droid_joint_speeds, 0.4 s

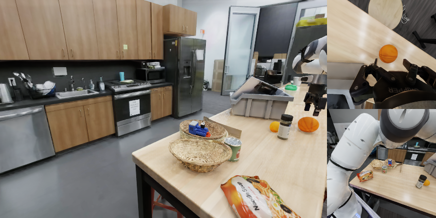R joints -34 41 -31 -74 22 108 -110, 421 -597 105, 0 0 -100, -70 71 0, 88. Camera 71 502 400, 84 -44 -31, -47 -88 0

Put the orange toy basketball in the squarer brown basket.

[0.01, 0.06, 0.03, -0.11, 0.03, 0.15, -0.01, 0.00]
